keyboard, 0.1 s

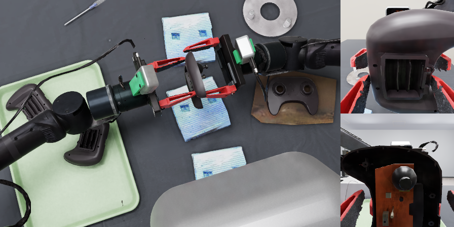R 51 791 262, -91 -32 -28, -29 -1 96, 88. L 30 804 255, 95 0 31, 31 1 -95, 64. Camera 1002, 0 98 22, 100 0 0

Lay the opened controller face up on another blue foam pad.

R> x40 L> x41
